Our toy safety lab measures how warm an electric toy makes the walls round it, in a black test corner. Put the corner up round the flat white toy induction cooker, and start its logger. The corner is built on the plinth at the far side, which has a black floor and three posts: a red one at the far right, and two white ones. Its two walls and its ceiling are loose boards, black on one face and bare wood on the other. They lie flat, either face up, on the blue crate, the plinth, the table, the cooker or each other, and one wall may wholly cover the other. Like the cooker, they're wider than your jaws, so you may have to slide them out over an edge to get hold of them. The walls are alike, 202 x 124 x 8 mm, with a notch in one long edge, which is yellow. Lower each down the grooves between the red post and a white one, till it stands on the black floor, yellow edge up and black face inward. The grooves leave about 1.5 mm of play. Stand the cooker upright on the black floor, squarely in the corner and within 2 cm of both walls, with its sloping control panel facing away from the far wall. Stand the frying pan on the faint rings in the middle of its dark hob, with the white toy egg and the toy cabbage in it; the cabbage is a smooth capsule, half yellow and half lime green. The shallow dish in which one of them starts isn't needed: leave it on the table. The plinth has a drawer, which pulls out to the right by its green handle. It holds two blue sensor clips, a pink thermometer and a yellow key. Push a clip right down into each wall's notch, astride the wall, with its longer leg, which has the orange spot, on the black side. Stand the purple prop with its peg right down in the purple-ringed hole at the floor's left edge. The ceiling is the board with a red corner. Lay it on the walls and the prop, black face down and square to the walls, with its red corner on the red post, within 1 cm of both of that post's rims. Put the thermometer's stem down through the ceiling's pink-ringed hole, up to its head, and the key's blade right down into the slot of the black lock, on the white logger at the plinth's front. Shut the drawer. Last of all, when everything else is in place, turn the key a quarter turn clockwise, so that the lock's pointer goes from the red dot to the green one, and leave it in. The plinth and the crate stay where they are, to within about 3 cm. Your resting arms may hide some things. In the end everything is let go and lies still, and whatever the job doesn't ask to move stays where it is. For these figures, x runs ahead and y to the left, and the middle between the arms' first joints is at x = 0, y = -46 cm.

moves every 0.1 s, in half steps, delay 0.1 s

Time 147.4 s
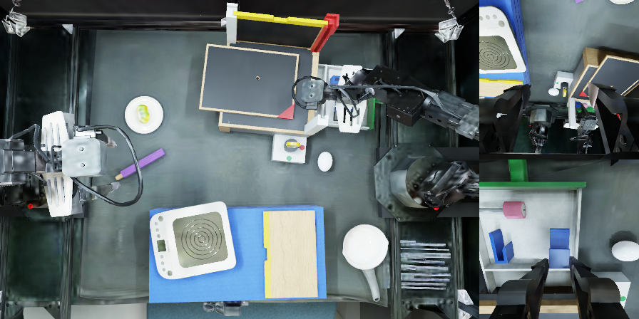C586 R568698296500600499490499400026 L452643258550587506489500599063

R499496502
hold
hold
hold
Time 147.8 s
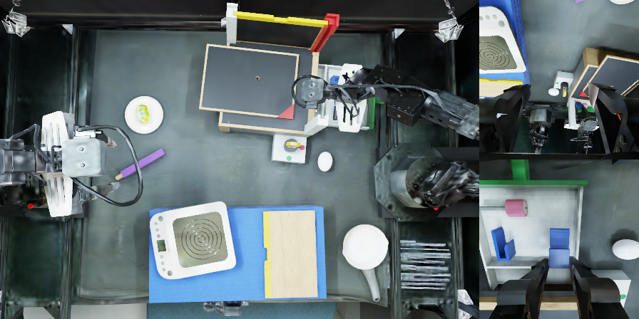C586 R568698296499600499490499400026 L452643258550587506489500599063

R498472499498502500490 L508500498511500502500
R493442496494502501490 L516502496520500506500
R490420494492502502490 L523500494526502506500
R493442496494500501490 L520496497519502504500
R488442495491502504490 L520496499521500503500
